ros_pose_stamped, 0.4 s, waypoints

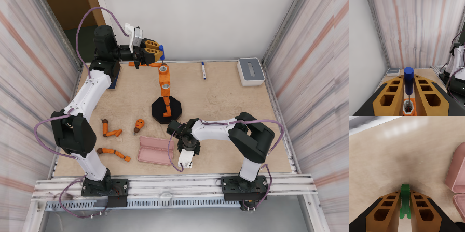R 155 -67 15, 0 0 -100, 26 97 0, 14. L 387 46 432, 3 -100 2, -100 -3 -5, 15. Camera -171 4 939, 50 -1 -87, -2 -100 0
right_pose: {position: {x: 0.1550, y: -0.0669, z: 0.0152}, orientation: {x: 0.131, y: 0.991, z: 0.000, w: 0.000}}
right_gripper: {position: 0.0144}
left_pose: {position: {x: 0.3871, y: 0.0456, z: 0.4317}, orientation: {x: 0.490, y: -0.498, z: 0.525, w: 0.486}}
left_gripper: {position: 0.0151}

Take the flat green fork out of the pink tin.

right_pose: {position: {x: 0.1515, y: -0.0717, z: 0.0274}, orientation: {x: 0.131, y: 0.991, z: 0.000, w: 0.000}}
right_gripper: {position: 0.0288}
left_pose: {position: {x: 0.3870, y: 0.0456, z: 0.4321}, orientation: {x: 0.491, y: -0.498, z: 0.525, w: 0.485}}
left_gripper: {position: 0.0000}
